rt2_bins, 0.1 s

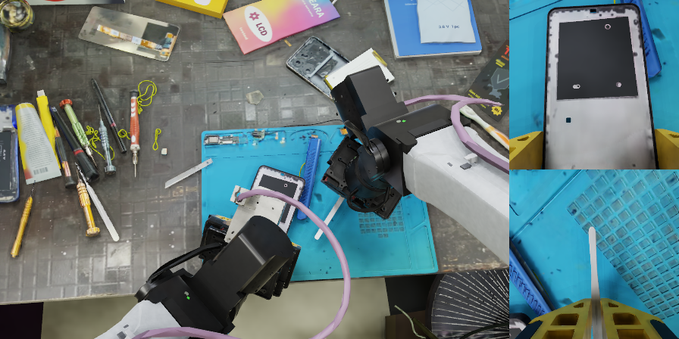R 290 -135 39, 12 6 -99, -61 -78 -12, 6. L 230 2 31, 53 -31 -79, -43 -90 6, 73. Camera 99 15 699, 33 -2 -94, -7 -100 0

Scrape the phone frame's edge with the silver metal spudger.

0 128 128 127 128 128 128 255 128 128 128 128 128 128 169
